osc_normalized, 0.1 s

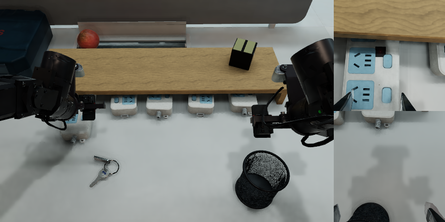R 296 -234 151, 45 0 -89, 1 -100 0, 87. L 412 222 61, 56 3 -83, 4 -100 -1, 49. Camera -37 0 607, 64 0 -77, -1 -100 0

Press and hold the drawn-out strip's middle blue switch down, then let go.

[0.000, 0.000, 0.000, 0.000, 0.000, 0.000, -1.00, 0.082, -0.019, -0.018, 0.000, 0.000, 0.000, 0.86]
